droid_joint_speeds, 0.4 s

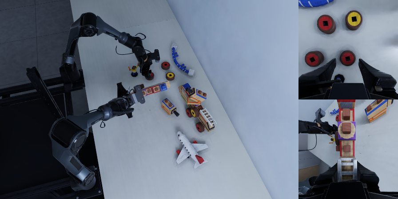R joints 42 91 -50 55 24 -7, 255 5 157, 25 64 -73, 10 -76 -64, 31. L joints -10 118 -71 -3 34 1, 415 225 45, 25 -4 -97, -14 -99 0, 67. Camera 180 -662 1129, 15 54 -83, 97 -26 0

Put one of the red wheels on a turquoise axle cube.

[0.00, 0.00, 0.00, 0.00, 0.00, 0.00, 0.82, 0.00, 0.14, -0.02, -0.01, -0.12, 0.01, 0.33]
